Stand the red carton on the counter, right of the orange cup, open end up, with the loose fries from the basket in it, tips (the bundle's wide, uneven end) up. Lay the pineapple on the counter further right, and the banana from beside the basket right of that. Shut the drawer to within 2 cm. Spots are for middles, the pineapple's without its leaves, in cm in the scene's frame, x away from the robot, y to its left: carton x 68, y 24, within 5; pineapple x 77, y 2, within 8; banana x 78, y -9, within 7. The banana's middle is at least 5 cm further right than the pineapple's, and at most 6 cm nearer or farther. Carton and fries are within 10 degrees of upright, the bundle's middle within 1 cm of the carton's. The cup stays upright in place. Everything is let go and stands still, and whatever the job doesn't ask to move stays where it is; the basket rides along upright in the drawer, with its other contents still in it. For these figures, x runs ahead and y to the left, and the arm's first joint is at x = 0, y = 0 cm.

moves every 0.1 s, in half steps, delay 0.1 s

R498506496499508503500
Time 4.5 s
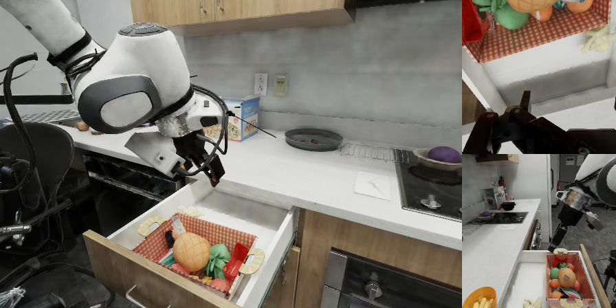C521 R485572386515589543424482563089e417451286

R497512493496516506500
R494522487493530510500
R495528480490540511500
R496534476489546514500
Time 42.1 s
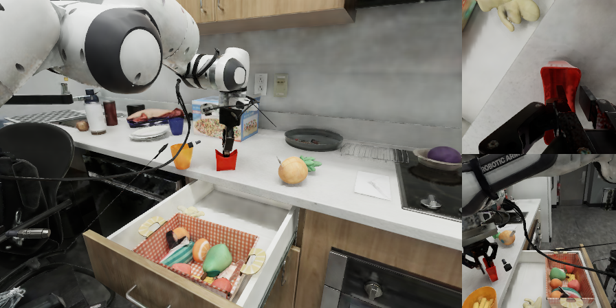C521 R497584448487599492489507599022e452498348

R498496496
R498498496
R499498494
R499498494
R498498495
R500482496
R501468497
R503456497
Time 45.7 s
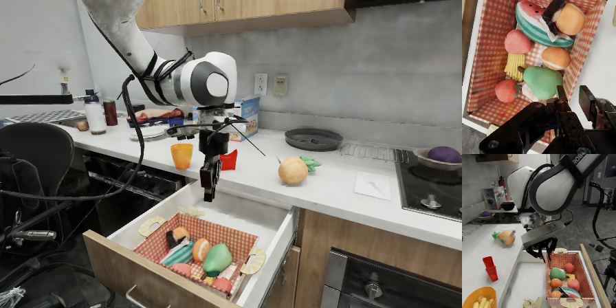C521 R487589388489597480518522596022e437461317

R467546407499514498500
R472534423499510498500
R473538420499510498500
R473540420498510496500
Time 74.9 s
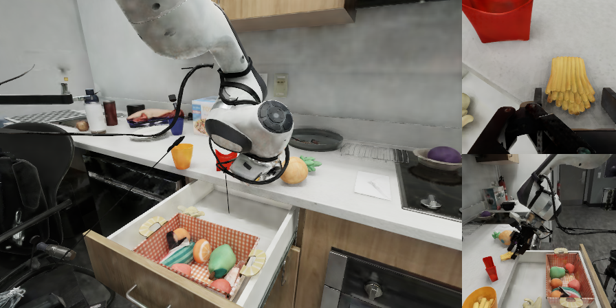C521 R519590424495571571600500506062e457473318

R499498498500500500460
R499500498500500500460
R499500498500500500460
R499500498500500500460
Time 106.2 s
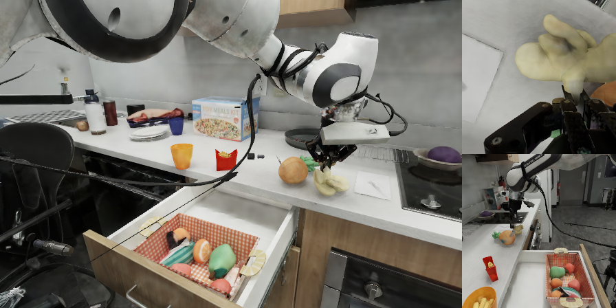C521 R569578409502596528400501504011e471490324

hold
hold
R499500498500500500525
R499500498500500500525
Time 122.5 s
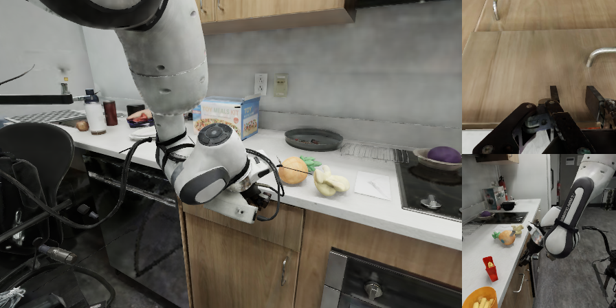C521 R520609413529581551414499550036e465480320

R508512512
R503510507
R501508502
R499508498
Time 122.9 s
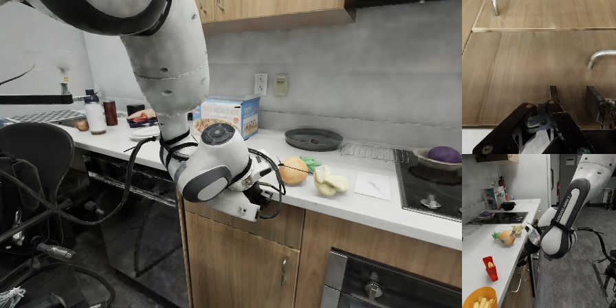C521 R522610415529581551413500550036e464481322

R498506496
R497506497
R497504497
R497504497
R497504497
R497504497
R497504497
R497504497
R497504497
R498504496
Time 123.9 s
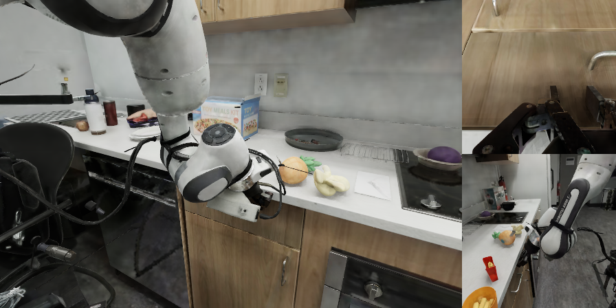C521 R522610415529581550413500550036e465482322

R498504496
R498502496
R489496481499500503524
R479490463499500503524
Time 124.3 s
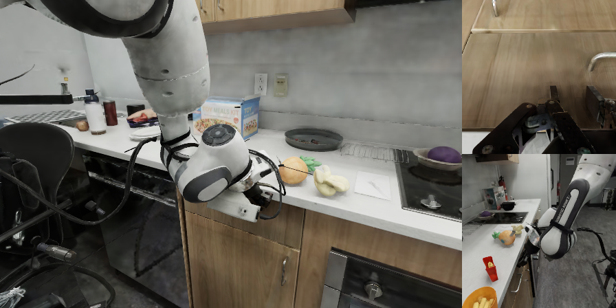C521 R522611415529582550413500549038e465482322

R467480442495500504521
R457468425494500505511
R445444406485498507500
R434426394479498512500
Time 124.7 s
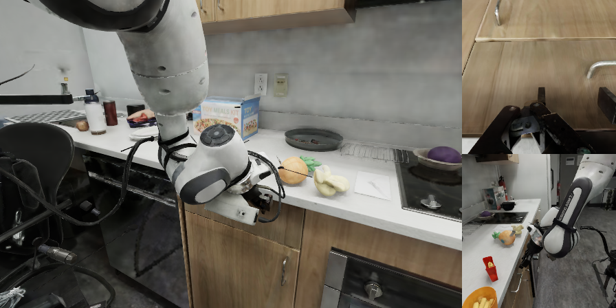C521 R520610410528583549413499550060e463479319

R430414389473498514500
R431408386470500516500
R442422397474504512500
R450438413480506509500
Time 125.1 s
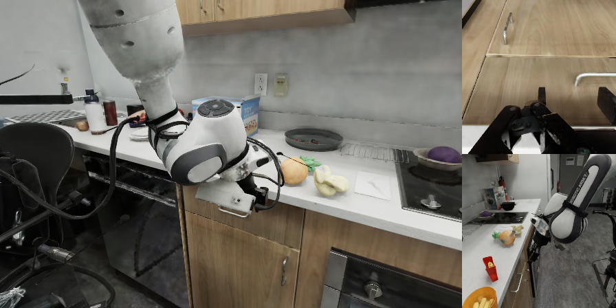C521 R514601400520589540412499547060e452467314

R458462436487508506500
R469482450491508504500
R476494462495508502500
R482500469497506503500
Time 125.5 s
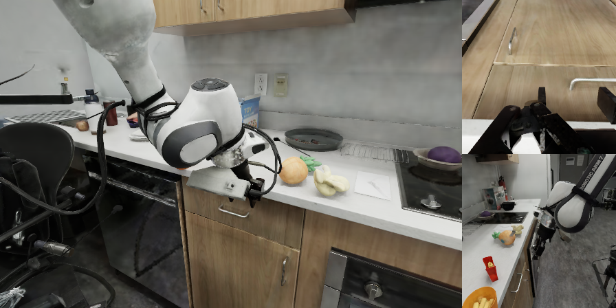C521 R510595394519592535412500547060e443461311

R484500470497506503500
R487498471496506502500
R488496473496506502500
R488496473496506502500
R486496473496506502500
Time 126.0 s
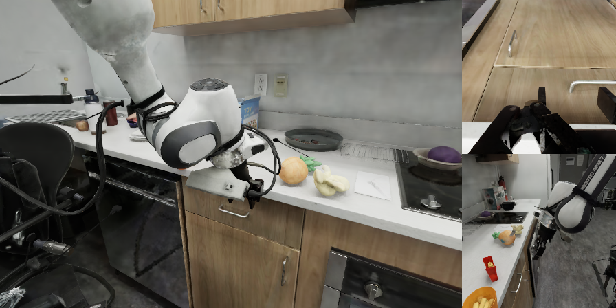C521 R509595394518592534412500547060e442461311

R487496475498506501500
R487496475498506501500
R487496475498506501500
R487496475498506501500
R487496475498506501500
R489494476
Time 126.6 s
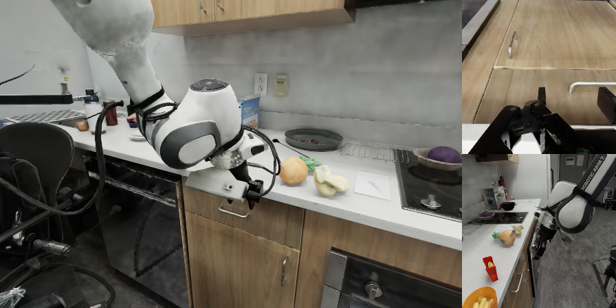C521 R509595393518592534412500548060e442460311

R494494481
R497494488
R499496494
hold
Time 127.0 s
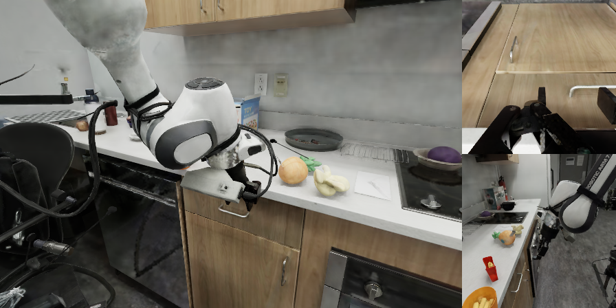C521 R507595391519593533413500549060e440459309

hold
hold
hold
hold
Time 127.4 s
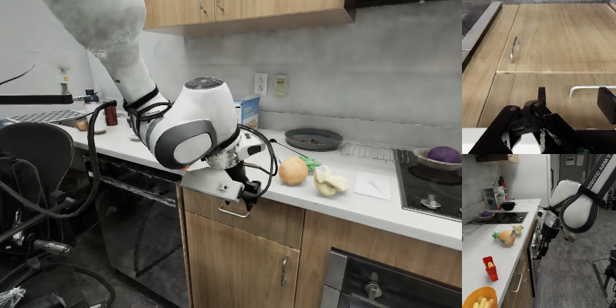C521 R508595391519593533413500549060e440459309

hold
hold
hold
hold
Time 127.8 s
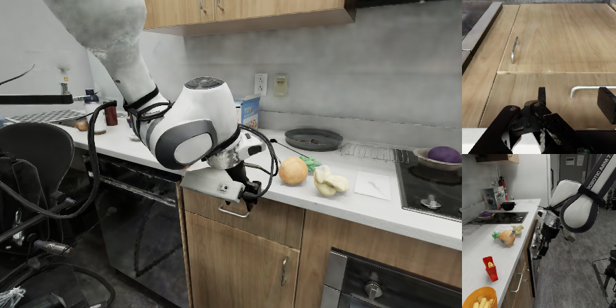C521 R508595390519593533413500549060e440459309

hold
hold
hold
hold
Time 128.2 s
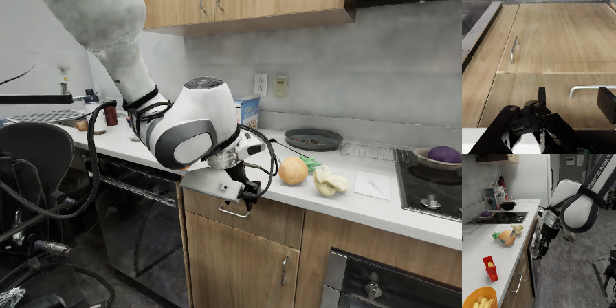C521 R508595390519593533413500549060e440459309

hold
hold
hold
hold
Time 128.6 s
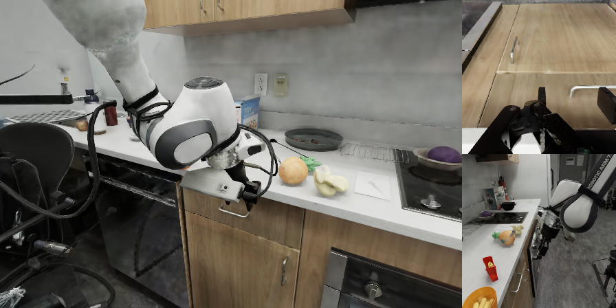C521 R508595390519593533413500549060e440459309

hold
hold
hold
hold
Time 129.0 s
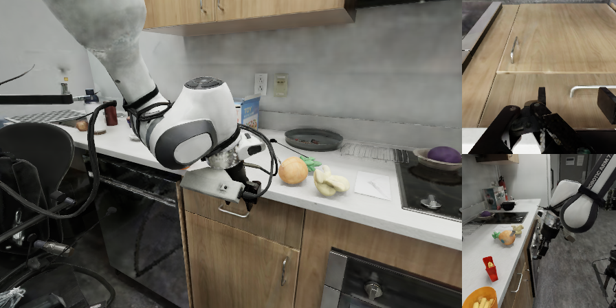C521 R508595390519593533413500549060e440459309

done
